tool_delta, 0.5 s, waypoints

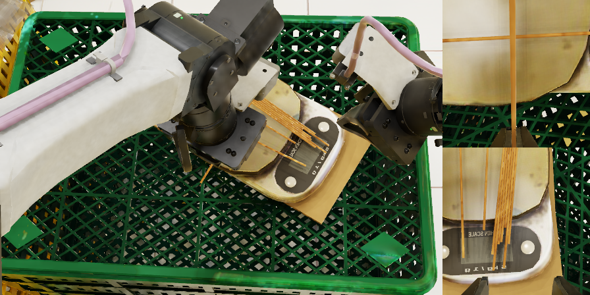R 115 602 289, -52 78 36, 57 1 82, 32. L -41 637 264, 7 100 7, 85 -2 -53, 2. Camera 737, -6 92 38, 100 6 0

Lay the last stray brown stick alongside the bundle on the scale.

R500500500500500500501 L528498505507492385499
